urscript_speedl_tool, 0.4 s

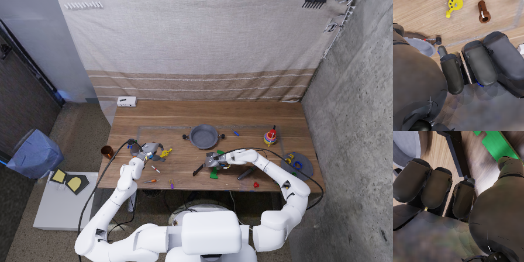R 82 1345 589, 14 95 28, 92 -2 -39, 47, tips -53 -137 234, -52 -191 234, -22 -142 136, 2 -144 130, 17 -149 127. L -221 1191 592, 27 96 2, -28 6 96, 58, tips -78 136 216, -78 204 217, -40 150 120, -16 154 117, 1 158 112. Camera 1402, -1 84 54, 100 2 0

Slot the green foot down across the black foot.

speedl(in_tool([0.010, 0.029, 0.007, 0.07, -0.10, -0.14]), a=5) # right
rq_move(122) # right
set_thumb([0.000, 0.000, 0.000]) # right
set_index([0.000, 0.000, 0.000]) # right
set_middle([0.000, 0.000, 0.000]) # right
set_ring([0.000, 0.000, 0.000]) # right
set_little([0.000, 0.000, 0.000]) # right
speedl(in_tool([0.000, 0.000, 0.000, 0.00, 0.00, 0.00]), a=5) # left
rq_move(93) # left
set_thumb([0.000, 0.000, 0.000]) # left
set_index([0.000, 0.000, 0.000]) # left
set_middle([0.000, 0.000, 0.000]) # left
set_ring([0.000, 0.000, 0.000]) # left
set_little([0.000, 0.000, 0.000]) # left
